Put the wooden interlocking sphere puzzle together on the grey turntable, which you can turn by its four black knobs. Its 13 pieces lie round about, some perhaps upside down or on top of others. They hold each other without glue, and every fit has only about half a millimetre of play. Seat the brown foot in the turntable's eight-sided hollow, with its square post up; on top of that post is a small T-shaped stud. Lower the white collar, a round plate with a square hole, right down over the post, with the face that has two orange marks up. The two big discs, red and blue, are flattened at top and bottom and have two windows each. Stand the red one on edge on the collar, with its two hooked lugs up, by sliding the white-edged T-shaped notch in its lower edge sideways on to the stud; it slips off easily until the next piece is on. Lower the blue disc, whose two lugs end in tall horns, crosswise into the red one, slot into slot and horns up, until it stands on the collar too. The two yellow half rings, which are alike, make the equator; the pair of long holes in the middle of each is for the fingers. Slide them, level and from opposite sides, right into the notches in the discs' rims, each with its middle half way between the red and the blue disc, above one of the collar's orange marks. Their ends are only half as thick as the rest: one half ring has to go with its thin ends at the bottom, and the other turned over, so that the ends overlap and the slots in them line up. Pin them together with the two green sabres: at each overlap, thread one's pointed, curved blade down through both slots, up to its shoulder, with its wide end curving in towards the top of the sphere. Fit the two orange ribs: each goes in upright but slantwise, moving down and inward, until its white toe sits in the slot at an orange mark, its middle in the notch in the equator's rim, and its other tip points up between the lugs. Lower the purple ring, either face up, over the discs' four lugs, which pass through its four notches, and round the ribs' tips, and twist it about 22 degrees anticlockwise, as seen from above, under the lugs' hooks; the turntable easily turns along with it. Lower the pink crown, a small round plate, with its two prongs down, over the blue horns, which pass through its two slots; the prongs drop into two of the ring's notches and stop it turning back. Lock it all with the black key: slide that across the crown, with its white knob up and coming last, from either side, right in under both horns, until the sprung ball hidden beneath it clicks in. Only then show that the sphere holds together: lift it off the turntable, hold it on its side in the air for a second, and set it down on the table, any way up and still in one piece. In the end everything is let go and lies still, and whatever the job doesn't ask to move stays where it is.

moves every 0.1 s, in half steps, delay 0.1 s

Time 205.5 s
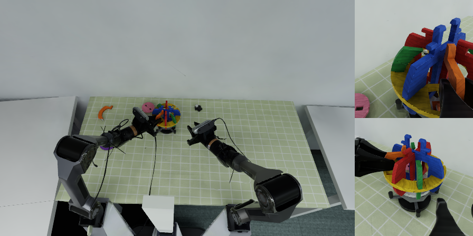C556 R521696371449536578583499555029 L485703386572526564567500425015

L500490500
L499490502
L499492502
L499494502
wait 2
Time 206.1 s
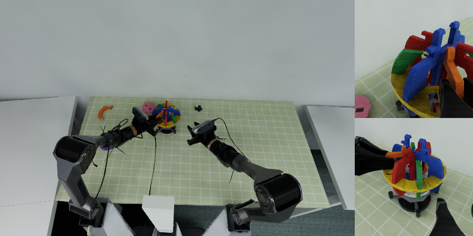C556 R521696371449536578583499555029 L485702386572525565567500425015

hold
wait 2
R502500504502496501500 L493498496
R505500509503494500500 L485496490
R509498518504488501500 L471492479
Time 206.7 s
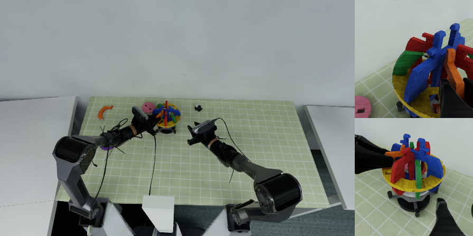C556 R522696372449536578583498555029 L484700386572524565567501426015

R509494523506482502500 L461496465
R511494527505476504500 L459500453
R511496530503470505500 L462500445494500501500
R511496527500468503500 L474500424494496498500
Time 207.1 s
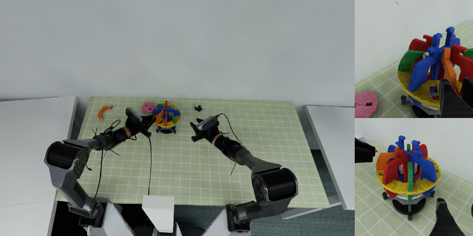C556 R525696378441533574577498563029 L478697380572523565567501426015

R509498523497466503500 L484500406494494498500
R506500515496468499500 L500510393492488494500
R504500511496470499500 L515518391492482491500
R502502504494476498500 L528534416492478494500
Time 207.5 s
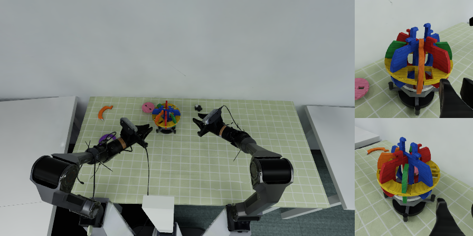C556 R527695383430534563566498575029 L478696364570522568570495429015

R502502501496482499500 L530542445493474499500
R500502497496490499500 L535548477494468508500
R499502494497494500500 L538560495493466515500
R499502494 L547574518491458521500
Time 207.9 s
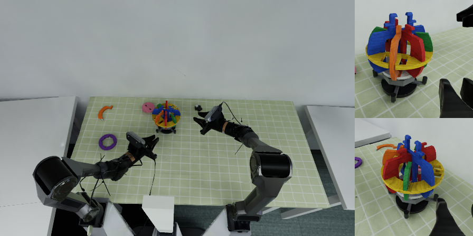C556 R527695383426535557560498580029 L485702357560524577580493440015

R501502496 L554578535492452522500
L560584553492446519500
L560588563492444516500
L547580562493456512500
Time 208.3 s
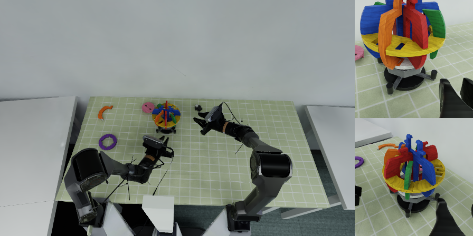C556 R528696383425535556560499580029 L497714366533531589594498465015

L537572556494468508500
L525556542496480505500
L517544532499486504500
L506530518499492504500
